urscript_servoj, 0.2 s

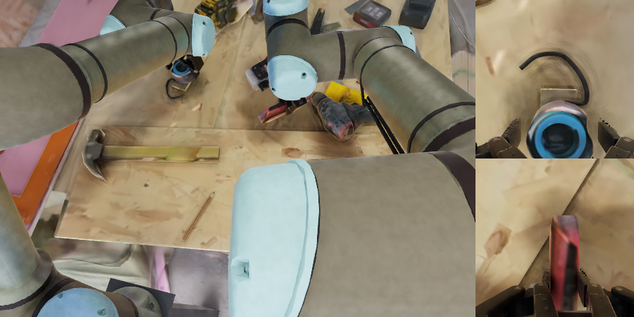R joints 104 -65 96 -121 -90 65, 564 13 75, 0 0 -100, 77 63 0, 33. L joints 84 -59 93 -124 -91 8, 652 324 45, 0 0 -100, 23 97 0, 87. Camera 96 -67 781, 38 21 -90, 22 -97 -13
servoj([1.8158, -1.1319, 1.6744, -2.1163, -1.5765, 1.1396]) # right
rq_move(158) # right
servoj([1.4599, -1.0339, 1.6172, -2.1588, -1.5807, 0.1311]) # left
rq_move(3) # left

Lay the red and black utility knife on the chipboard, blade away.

servoj([1.7881, -1.3143, 1.8815, -2.1404, -1.5638, 0.7194]) # right
rq_move(255) # right
servoj([1.4599, -1.0844, 1.5781, -2.0713, -1.5807, 0.1312]) # left
rq_move(1) # left
